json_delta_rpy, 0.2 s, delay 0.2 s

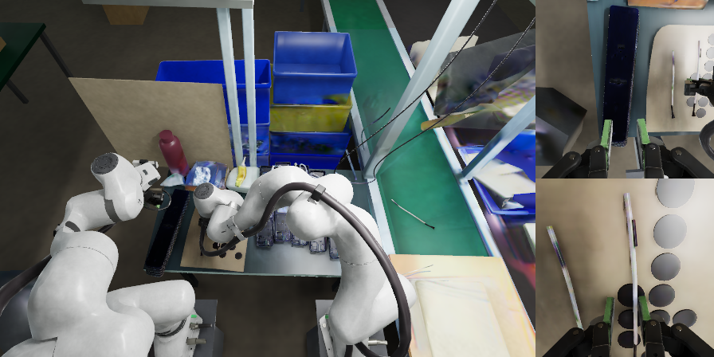R 358 195 6, 0 0 -100, -4 -100 0, 26. L 356 399 251, 17 0 -98, -3 -100 0, 26. Camera -140 -10 1197, 54 -1 -84, 0 -100 1

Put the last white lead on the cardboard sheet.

{"right": {"position": {"x": -0.5, "y": -0.3, "z": -0.1}, "grip": 0.31}}
